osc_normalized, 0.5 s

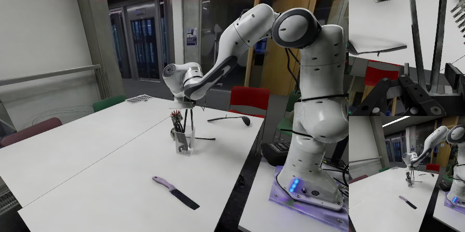R 596 -86 286, 11 -68 -73, 96 26 -10, 56. Camera 90 750 657, 54 -73 -41, -81 -58 -5

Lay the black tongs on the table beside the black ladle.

[-0.002, 0.002, -0.001, 0.000, 0.000, 0.000, -0.26]
